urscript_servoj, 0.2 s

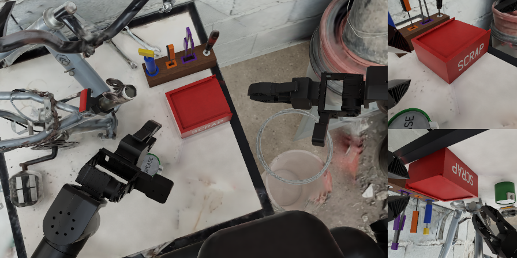R joints -3 -55 15 -91 54 -50 -2, 414 -198 104, 45 83 -34, 16 30 94, 24. L joints -10 52 -36 -126 -48 1 -48, 402 77 95, 47 -52 -71, -47 53 -70, 39. Camera 160 53 1041, 22 -8 -97, -33 -94 0
servoj([-0.0533, -0.9632, 0.2592, -1.5807, 0.9467, -0.8676, -0.0322]) # right
rq_move(190) # right
servoj([-0.1766, 0.9070, -0.6365, -2.2001, -0.8301, 0.0239, -0.8350]) # left
rq_move(149) # left

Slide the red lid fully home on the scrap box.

halt
